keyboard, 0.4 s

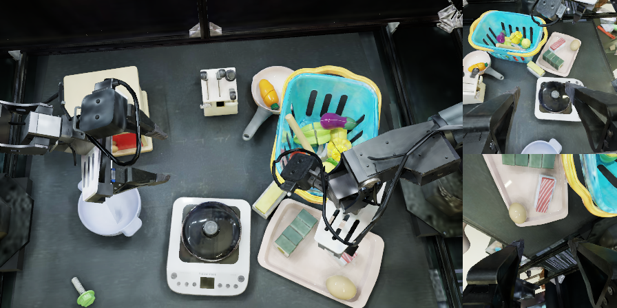R 190 719 177, 16 98 -8, 58 -2 82, 55. L -109 595 256, 81 58 7, 9 1 -100, 58. Camera 890, -1 92 40, 100 1 0

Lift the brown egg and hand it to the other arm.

R> a4 f33 s40 k1 q2 l2
